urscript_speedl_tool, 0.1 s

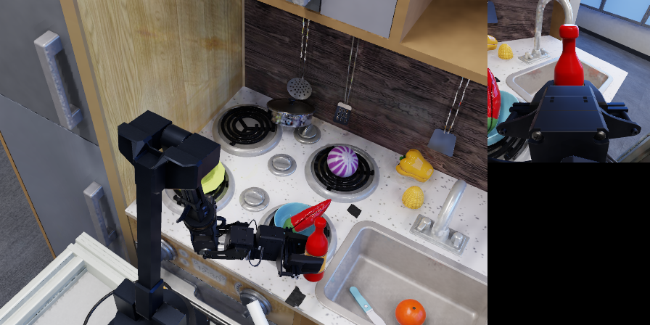R 99 783 486, 98 22 -1, 5 -23 -97, 31. Camera 874, 0 76 65, 100 0 0

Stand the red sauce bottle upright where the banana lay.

speedl(in_tool([-0.049, -0.004, -0.047, -0.39, 0.15, 0.66]), a=5)
rq_move(255)
